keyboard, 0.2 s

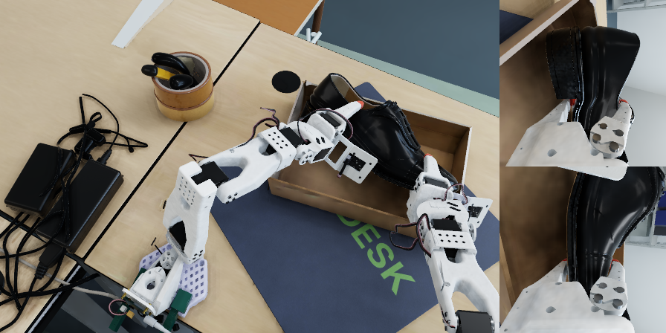R 270 638 348, 12 61 78, 25 -78 57, 44. L 161 633 438, 63 58 51, 43 -81 39, 57. Camera 695, 1 87 50, 100 -1 0

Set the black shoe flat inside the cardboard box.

R> a2 r1 w1 x39 L> r3 x34
